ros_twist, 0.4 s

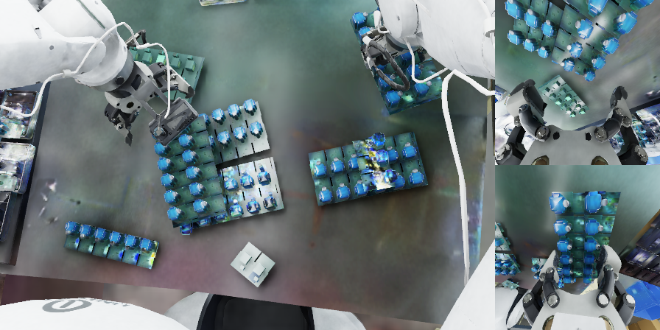R 526 -280 110, 22 8 -97, 35 -94 0, 76. L 434 100 98, -8 -14 -99, -70 71 -4, 120. Camera 146 -200 843, 25 18 -95, 5 -98 -17

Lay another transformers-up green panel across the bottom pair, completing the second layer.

right_twist: {linear: {x: -0.072, y: 0.120, z: 0.010}, angular: {x: -0.01, y: -0.02, z: -0.03}}
right_gripper: {position: 0.035}
left_twist: {linear: {x: 0.077, y: 0.033, z: -0.020}, angular: {x: -0.01, y: -0.04, z: 0.45}}
left_gripper: {position: 0.120}
